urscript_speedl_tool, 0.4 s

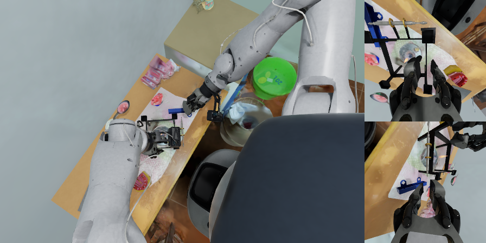R 20 769 234, -60 65 -47, -71 -70 -7, 15. L -86 767 84, 34 94 2, 7 -1 -100, 21. Camera 972, 0 97 24, 100 0 0

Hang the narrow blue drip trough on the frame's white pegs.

speedl(in_tool([-0.030, -0.008, -0.029, -0.05, -0.05, 0.24]), a=5) # right
rq_move(222) # right
speedl(in_tool([-0.009, 0.011, -0.092, 0.05, -0.05, -0.08]), a=5) # left
rq_move(209) # left
